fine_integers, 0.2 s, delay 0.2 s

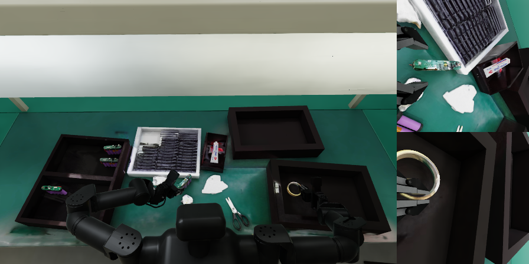R 380 -614 64, 71 5 -70, 8 -100 0, 11. L 380 115 115, 49 -42 -76, -65 -76 0, 60. Camera -94 1 1337, 57 0 -82, -1 -100 0
38022,-61445,6403,-28714,-1142,-11971,1057,37973,11517,11542,25691,-9565,9506,5963

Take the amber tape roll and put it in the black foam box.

37974,-61453,5152,-28722,-1152,-11948,0,38332,11188,9589,25715,-9668,9400,5966
